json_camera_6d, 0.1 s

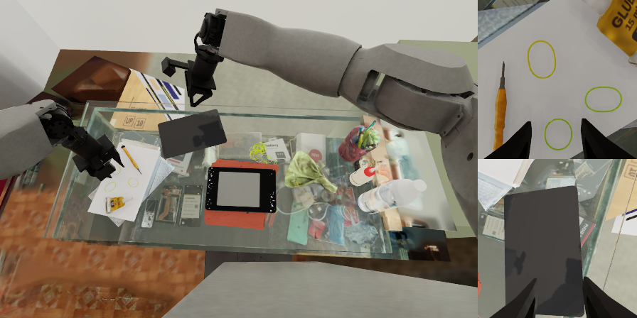R -138 -180 704, -42 58 70, -24 -81 53, 39. L -365 31 693, 22 55 80, -72 65 -25, 43. Base. Head 0 69. Camera 702, 0 -36 -93
{"right": {"position": [-0.138, -0.180, 0.704], "rotation": [-0.874, -0.053, -0.483, -0.242, -0.815, 0.527], "gripper": 0.039}, "left": {"position": [-0.365, 0.031, 0.693], "rotation": [0.658, 0.524, -0.541, -0.720, 0.649, -0.248], "gripper": 0.043}, "base": [0.000, 0.000, 0.000], "head": [0.000, 1.209]}

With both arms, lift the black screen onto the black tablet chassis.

{"right": {"position": [-0.152, -0.172, 0.723], "rotation": [-0.874, -0.053, -0.484, -0.240, -0.818, 0.523], "gripper": 0.040}, "left": {"position": [-0.356, 0.006, 0.673], "rotation": [0.693, 0.464, -0.551, -0.671, 0.695, -0.258], "gripper": 0.044}, "base": [0.000, 0.000, 0.000], "head": [0.000, 1.210]}
